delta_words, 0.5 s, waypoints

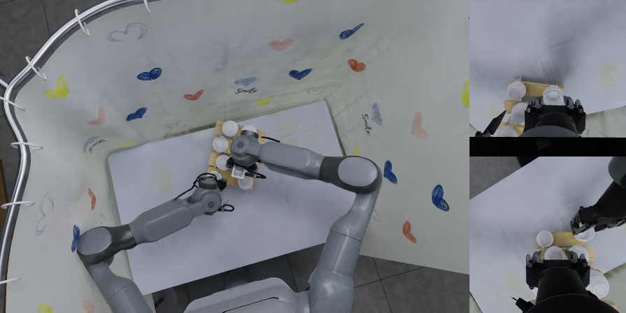R 26 1445 230, -1 100 -5, -97 0 24, 70. L -80 1472 200, 4 94 33, -100 1 10, 60. Camera 1587, 0 98 19, 100 0 0

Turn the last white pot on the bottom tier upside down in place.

R right 18 up 44 near 2 tipnear 10 cw 12 tipleft 12 open 6 L right 25 up 49 near 2 tipnear 6 ccw 5 tipright 15 close 8
